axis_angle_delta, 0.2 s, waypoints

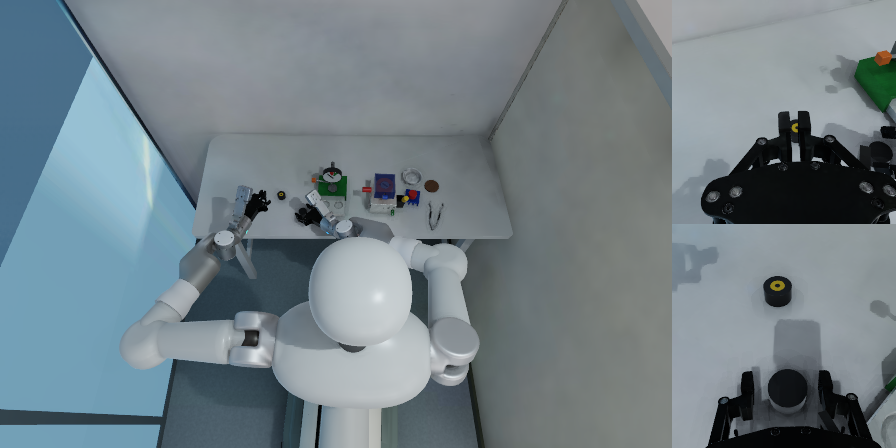R 548 195 33, 58 67 -47, 76 -65 0, 49. L 537 333 159, 93 -26 -26, -27 -96 0, 5. Camera -165 26 1303, 46 3 -89, 7 -100 0

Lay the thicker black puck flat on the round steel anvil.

right position: 0.2 0.3 -0.7; gripper: 5.0
left position: 0.0 0.0 0.0; rotation: 0.42 0.30 0.86 0.1; gripper: 0.4
